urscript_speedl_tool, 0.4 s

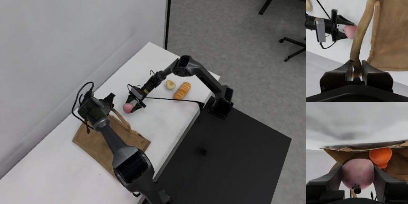R -147 954 523, -69 36 -62, 66 -3 -75, 54. L -210 740 404, 4 88 48, -54 42 -73, 16. Camera 1021, 0 86 51, 100 0 0

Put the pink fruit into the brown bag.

speedl(in_tool([-0.033, 0.010, 0.112, -0.11, -0.11, -0.10]), a=5) # right
rq_move(130) # right
speedl(in_tool([0.000, 0.000, 0.000, 0.00, 0.00, 0.00]), a=5) # left
rq_move(227) # left
